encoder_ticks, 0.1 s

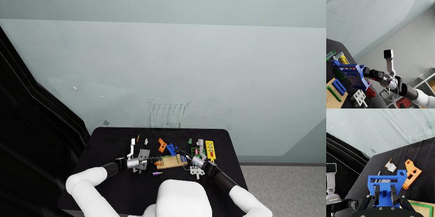R joints 37 42 -61 -86 97 7 14, 532 -32 162, 59 79 -15, 47 -49 -73, 20. L joints -74 53 120 -79 -123 0 -61, 443 89 182, 24 -97 2, -57 -12 82, 67. Camera -79 65 1197, 70 2 -71, 5 -100 3
2464,2526,1357,1071,3155,2133,2210,20,1208,2646,3413,1153,645,2047,1357,67

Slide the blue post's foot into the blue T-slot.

2447,2525,1364,1112,3180,2144,2338,0,1246,2576,3393,1210,609,2056,1319,68
